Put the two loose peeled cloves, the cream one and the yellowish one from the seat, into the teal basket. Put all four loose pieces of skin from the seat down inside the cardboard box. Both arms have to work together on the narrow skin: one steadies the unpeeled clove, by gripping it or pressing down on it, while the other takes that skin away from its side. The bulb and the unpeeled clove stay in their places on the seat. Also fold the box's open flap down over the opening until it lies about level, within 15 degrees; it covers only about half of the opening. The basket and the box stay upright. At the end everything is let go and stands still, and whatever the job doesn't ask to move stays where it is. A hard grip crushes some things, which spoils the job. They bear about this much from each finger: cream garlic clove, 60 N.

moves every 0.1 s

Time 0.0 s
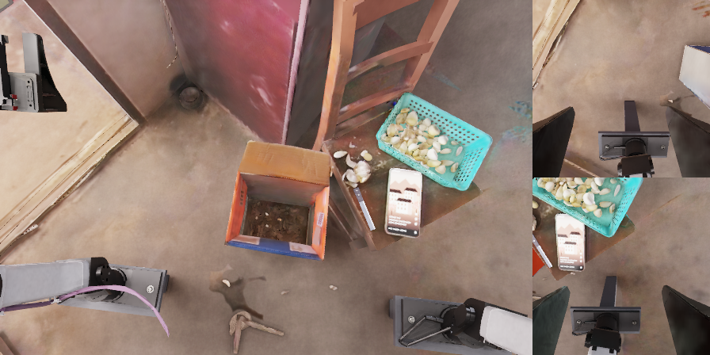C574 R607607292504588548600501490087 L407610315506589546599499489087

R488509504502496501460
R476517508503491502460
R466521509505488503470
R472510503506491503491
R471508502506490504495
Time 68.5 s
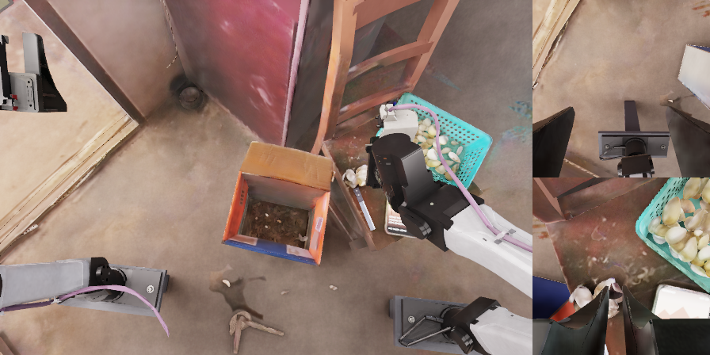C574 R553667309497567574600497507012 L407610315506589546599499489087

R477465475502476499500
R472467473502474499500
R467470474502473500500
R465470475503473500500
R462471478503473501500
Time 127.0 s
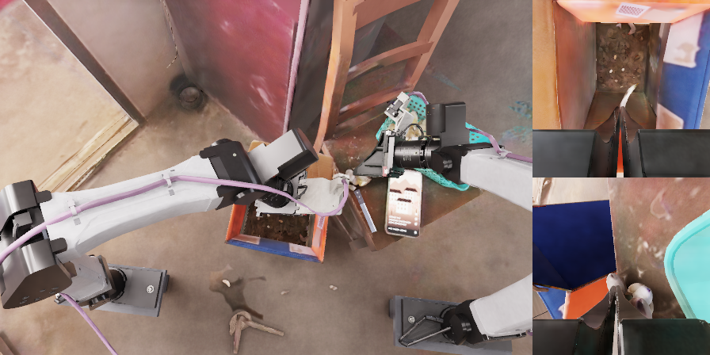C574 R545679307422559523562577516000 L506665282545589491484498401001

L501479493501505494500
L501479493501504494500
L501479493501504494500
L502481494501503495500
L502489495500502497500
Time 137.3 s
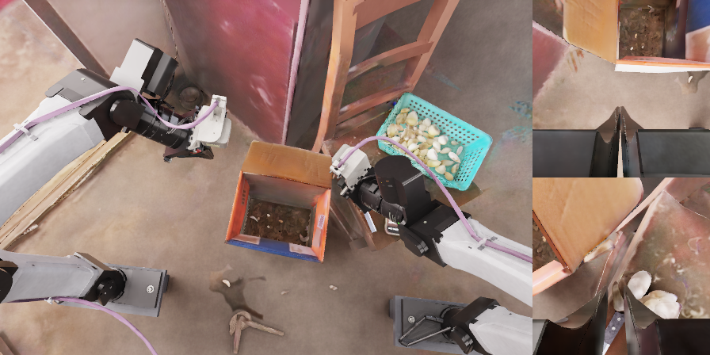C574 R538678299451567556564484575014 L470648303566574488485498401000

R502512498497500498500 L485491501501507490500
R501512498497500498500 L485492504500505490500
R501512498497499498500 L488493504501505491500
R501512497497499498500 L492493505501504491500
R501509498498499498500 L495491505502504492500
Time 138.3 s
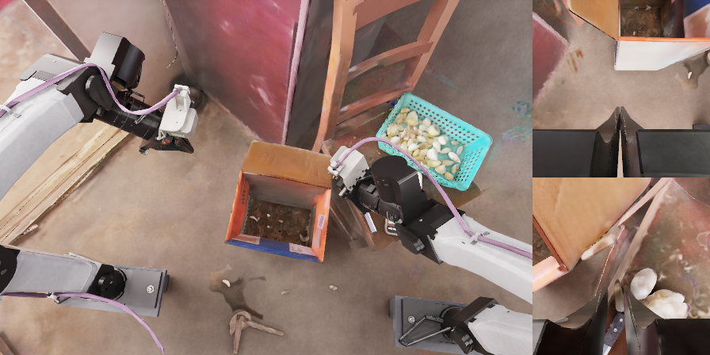C574 R539681299452569554564485575014 L460648307571569484481496402000

L501491502502502494500
L503491501502502494500
L503491500501502495500
L503491500501501495500
L502491500501501495500
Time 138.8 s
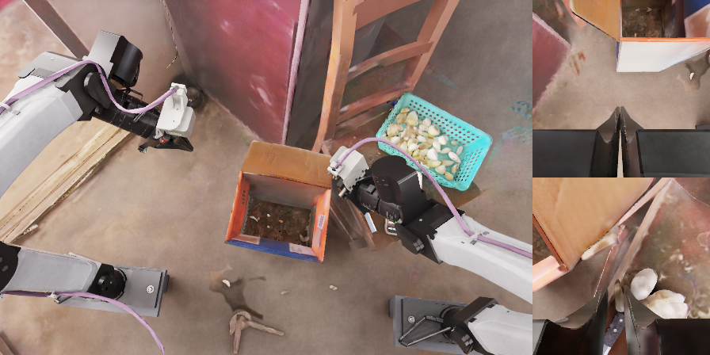C574 R539681299452569554564485576014 L460647307572567483480498402000

L501493500501501496500
L501494500501500497500
L501496500
L500497499
L499498499
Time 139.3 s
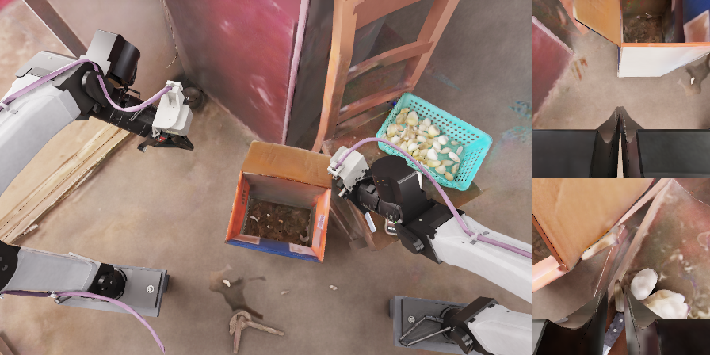C574 R539681299452569554564485576014 L461646308575565483479499402000

L499498499
L499498499
L499498499
hold
hold
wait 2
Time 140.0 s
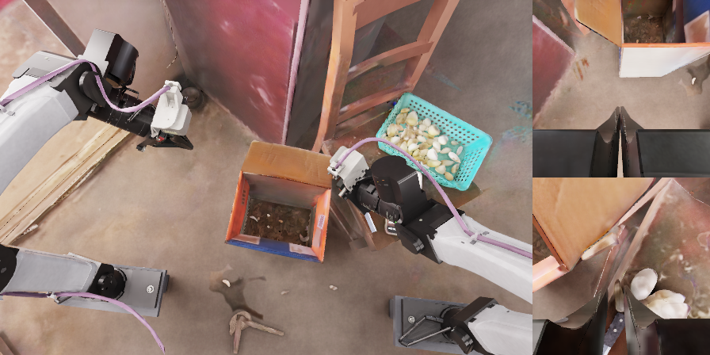C574 R539681299452569554564485576014 L460645308575564484479500402000

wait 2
R499501501
R499502502
R499503502
R499503502
R500502501
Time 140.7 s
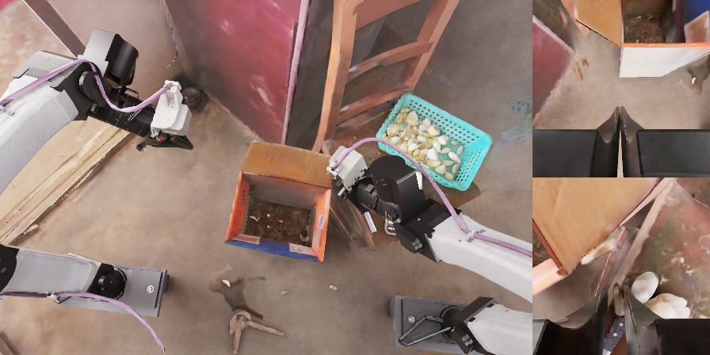C574 R538682299452569554563485576014 L460645307575564484479500402000

R500502501
R501502500
R501502500
R501502500
R501502500
R501502500
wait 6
R501502499499501500495
R501502499499501500495
R501502499499500500495
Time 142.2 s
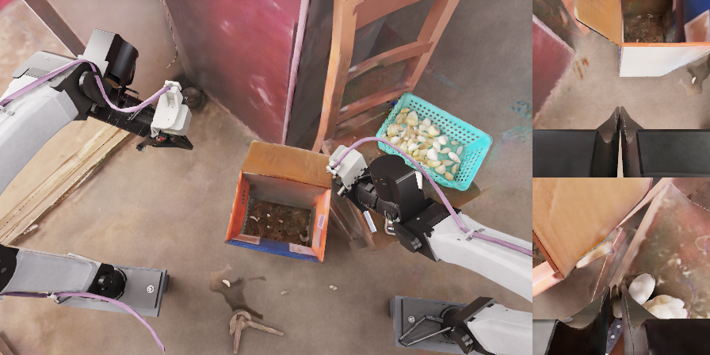C574 R538682300453569555564484575009 L460645308575565484479500402000

R500502498499500500495
R499497498499500501495
R499491498500500501495
R500488498500500501495
R500484497500500501495
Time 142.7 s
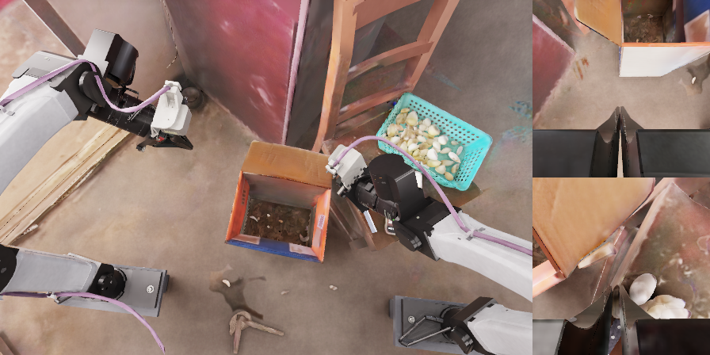C574 R538682299453570553563485576006 L460645308575565484479500402000

R501477497501500502506
R501469499503501502500
R502449497505501503500
R503430496508501504500
R489419496508496505500
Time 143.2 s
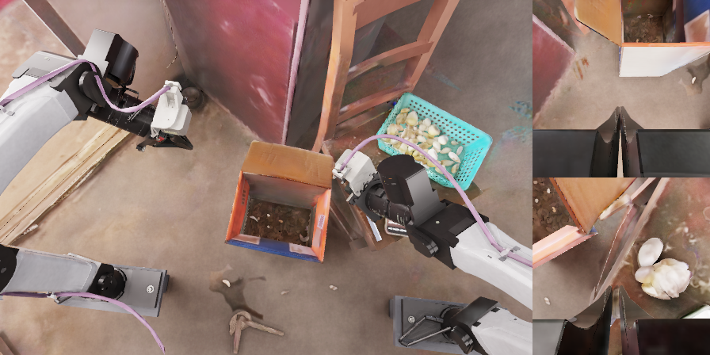C574 R542676292456577547562489577006 L460645308575565484479500402000

R476420494505491503500
R462440492502487502500
R455457492502486502500
R458471493500487501500
R458482491497487499500
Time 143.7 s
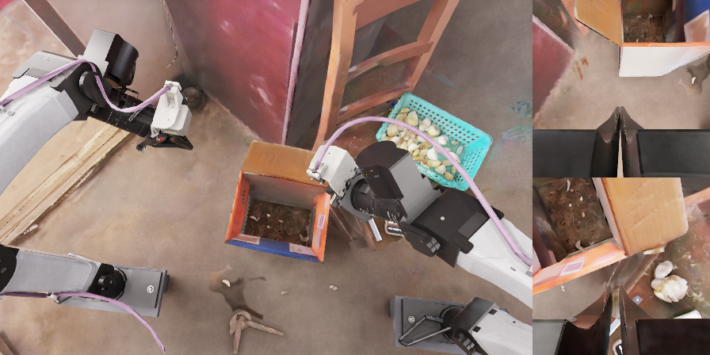C574 R531659288452579538551490586006 L460645307575565484479499402000

R456484492497486499500
R455484493498486501500
R455486493498486501500
R455487492497486501500
R456488492497486501500
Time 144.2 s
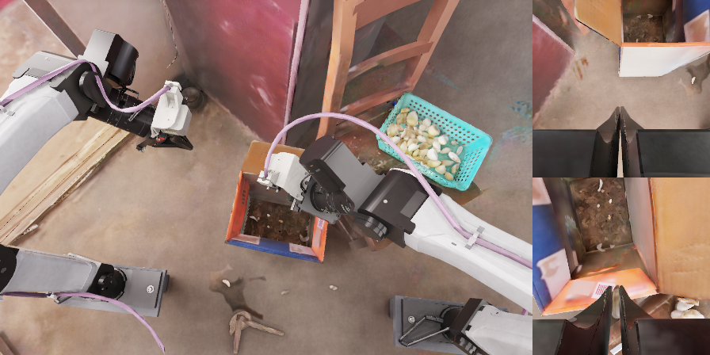C574 R515659284454586522535495594006 L460645307575565484479499402000

R468487495499490502500
R472487496500492503500
R475486497501493503500
R474487497501493504500
R477488496501494503500
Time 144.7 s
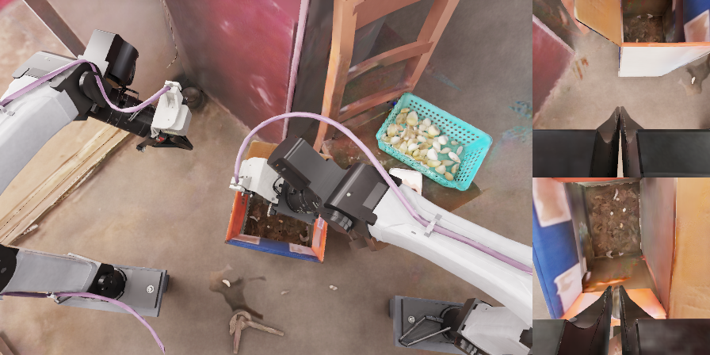C574 R505661282454588513526499597006 L460645307575565484479499402000

R480488497500495503500
R482487497501495504500
R483487498501496504500
R483487497501495504500
R482487497501495504500
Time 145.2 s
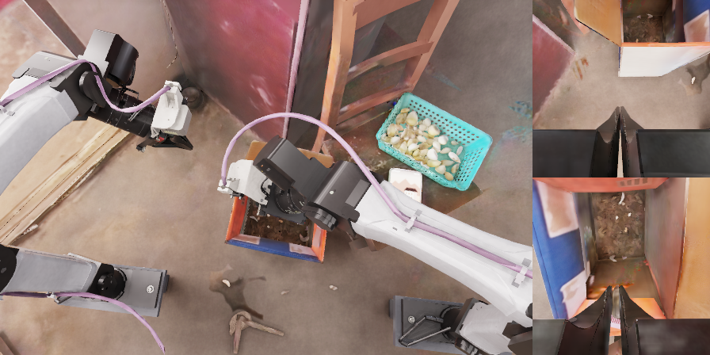C574 R501661281455589510523501597006 L460645307575565484479499402000

R485487497501496504500
R488486498501497504500
R490485499502497504500
R491485499502497504500
R491486499502497504500
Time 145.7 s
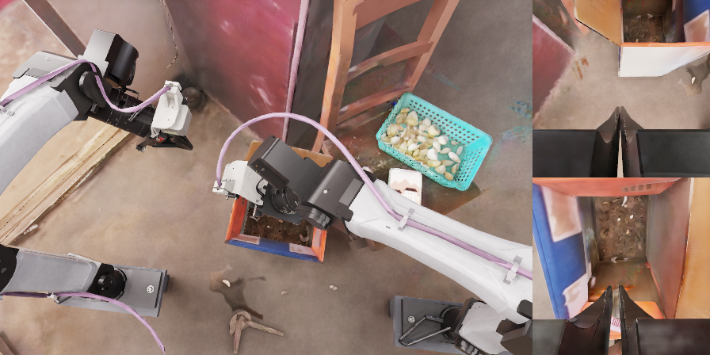C574 R499661281455589509521501598006 L460645307575565484479499402000

R492487498502497504500
R493488499502498504500
R496491499501499503500
R497491501
R498492501
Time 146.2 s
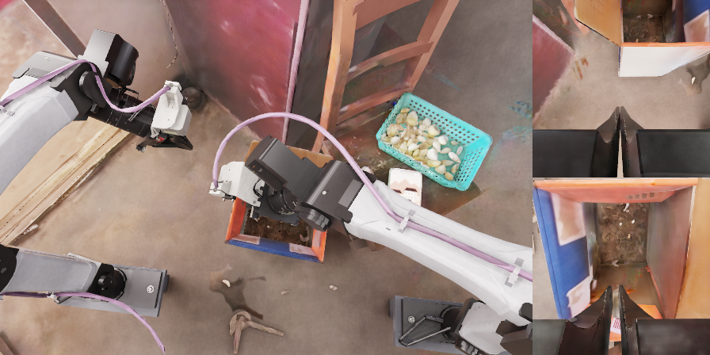C574 R498660280453588508519501598006 L460645307575565484479499402000

R499493501
R499494501
R499494501
R500494501
R499495501
R500497501
R500499500
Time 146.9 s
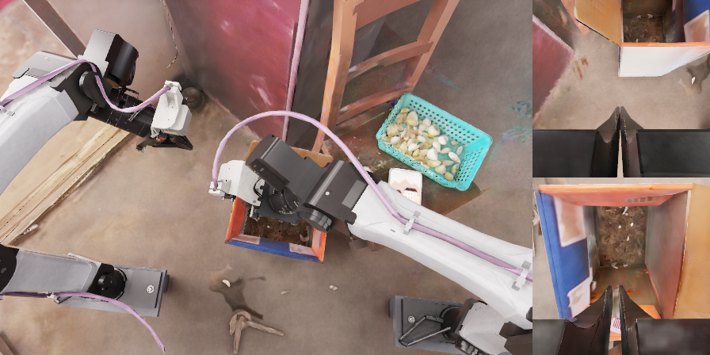C574 R497658281452587509519501598006 L460645307575565484479499402000

hold
hold
R502513500501500499500
R504526500502500499500
R509540498501500496500
R516551494500501492500
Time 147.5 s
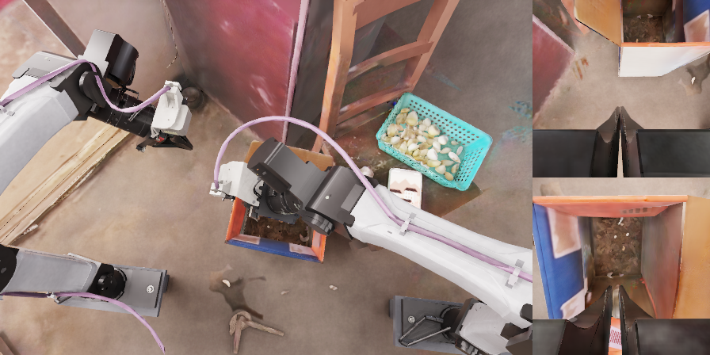C574 R495662282447584512519498598006 L460645307575565484479499402000

R517555496501501492500
R518562497501501490500
R521567498500501489500
R520561497499501488500
R524564495498501487500
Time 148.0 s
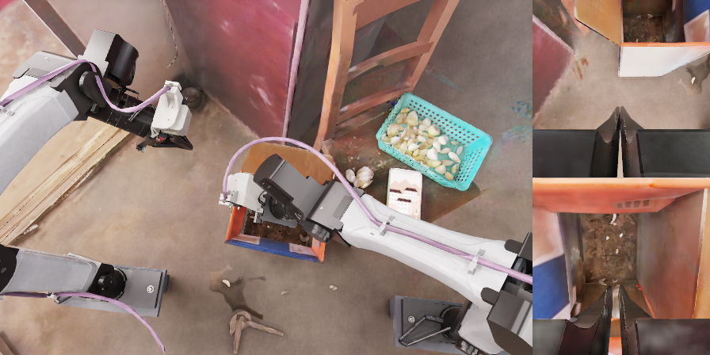C574 R496675283448584517520492598006 L460645307575565484479499402000

R524564497500501488500
R527569497500501488500
R528561494498501487500
R529561494498501487500
R527561497500502489500
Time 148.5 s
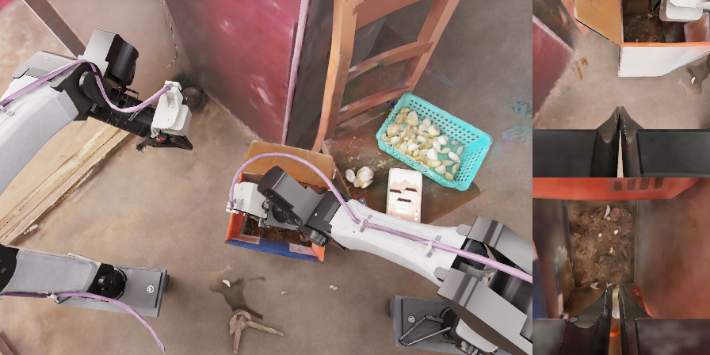C574 R498689285450584520519488597006 L460645307575565484479499402000

R529568497500502488500
R537572493497502484500
R540570491496502482500
R542560490496503481500
R544552490495503479500
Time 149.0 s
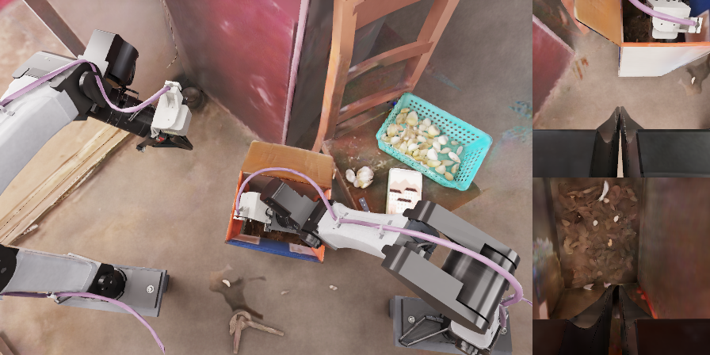C574 R503707284459589520518487597006 L460645307575565484479499402000

R544545490495504478500
R541542492495504477500
R531537497497504481500
R525534499499503484500
R521536498498503484500
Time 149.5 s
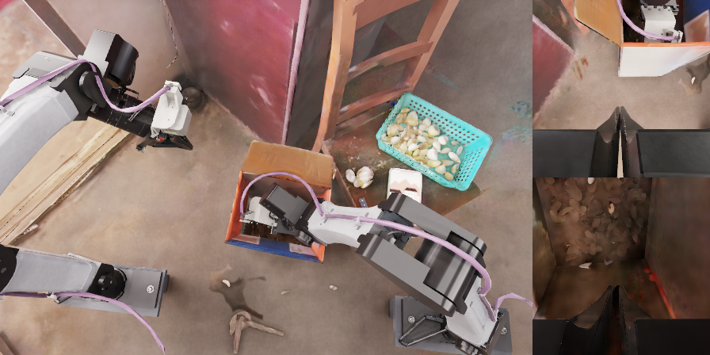C574 R512717283478596517518487598006 L460645307575565484479499402000

R519538497497503484500
R515540497497503486500
R514538495498503487500
R514536493498503488500
R521540488497503488500
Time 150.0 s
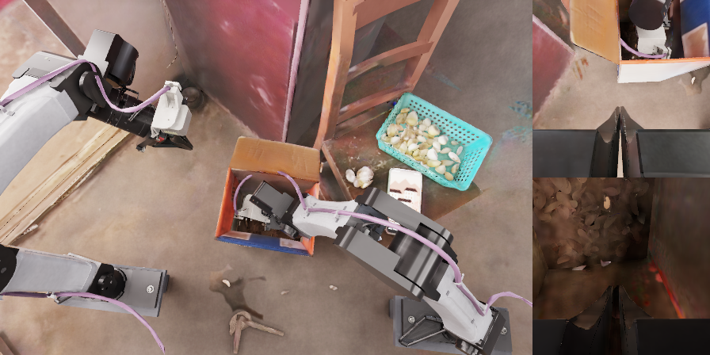C574 R510723285485598516518487597006 L460645307575565484479499402000

R525540486497503488500
R522533489497502490500
R517527493498502492500
R517526493498502492500
R519528492498502491500
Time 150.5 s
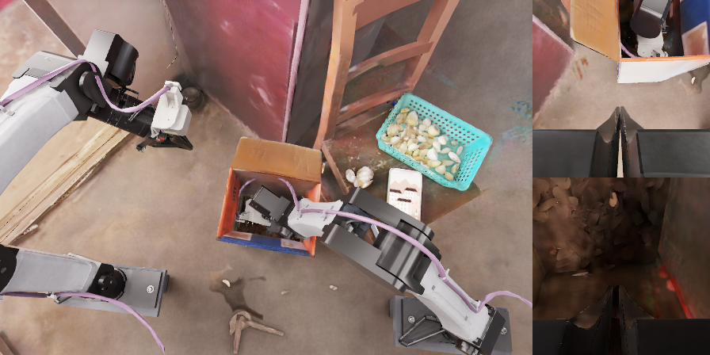C574 R511729284489598515518487598006 L460645307575565484479499402000

R519527492498502492500
R518523492498502492514
R518520492498502493512
R518518492498502493508
R519519491498502493500
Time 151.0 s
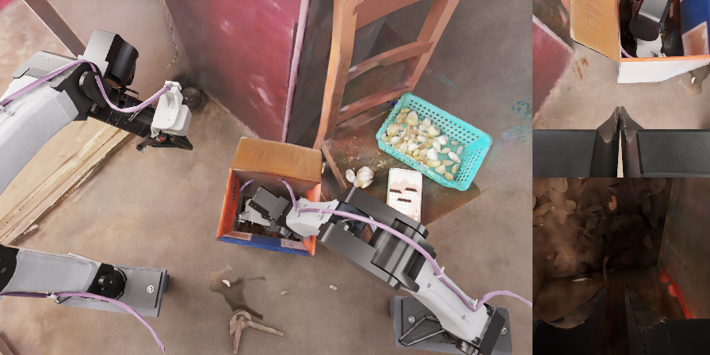C574 R511731284490598515518487597018 L460645307575565484479499402000

R519519491498502493500
R519518491498502493500
R517515492498501494500
R512509494499501495500
R508505496499500497500
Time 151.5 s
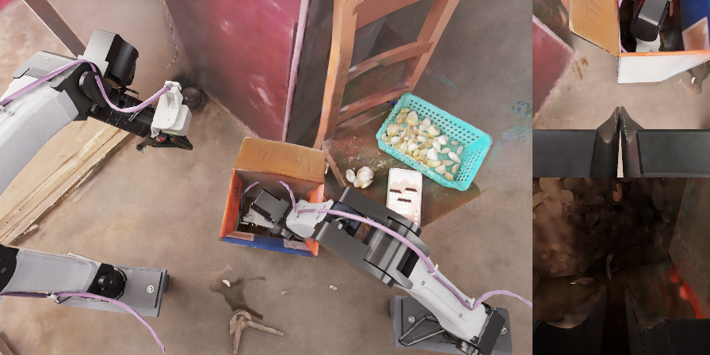C574 R514735283495599514519487597018 L460645307575565484479499402000

R505503497
R503502497
R503501498
R503501498
R503501498
R503501498
R503501498
R503501498
R502501498
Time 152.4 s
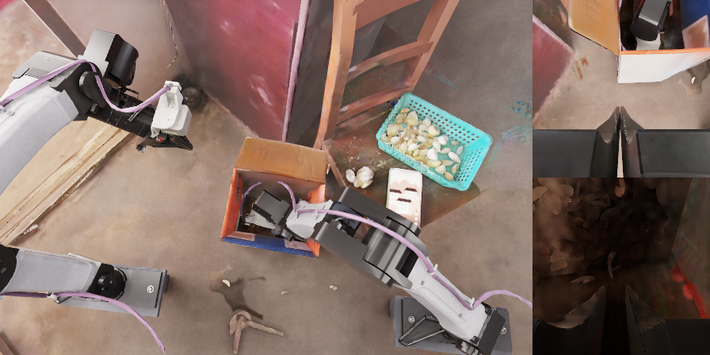C574 R515735282496599513519488597018 L460645307575565484479499402000

hold
hold
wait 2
R498489503501499501500
R496479506502497503500
R496469508502497505500
